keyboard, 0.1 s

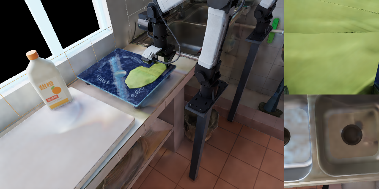R 442 228 1216, -36 88 30, 66 1 75, 98. L 34 473 705, 0 100 0, -77 0 64, 66. Camera 542, -8 68 73, 99 12 0

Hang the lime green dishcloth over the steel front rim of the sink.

L> x41
